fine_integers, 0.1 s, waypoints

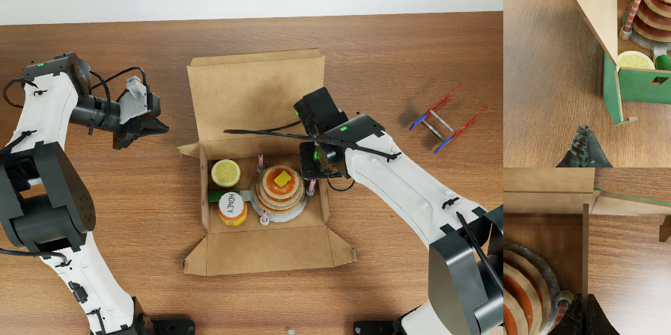R 329 -103 85, 26 0 -97, 6 -100 2, 2. L 395 218 121, 7 -76 -65, -99 -12 3, 0. Camera 17 12 867, 36 3 -93, 0 -100 -3
32892,-10331,8533,31049,1029,4135,249,39479,21821,12079,18245,-15904,8125,0

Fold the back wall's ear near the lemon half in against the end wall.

32896,-10323,8556,31127,846,4111,0,39114,21141,7986,18032,-16497,7330,0
